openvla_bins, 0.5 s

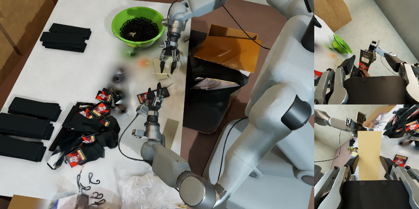R 47 -159 1200, -19 98 1, -73 -15 67, 63. L -11 -85 1121, 6 -96 28, 50 -21 -84, 82. Camera 1192, 1 -51 -86

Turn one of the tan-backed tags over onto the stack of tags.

120 137 107 81 162 130 148 128 128 128 128 128 128 208
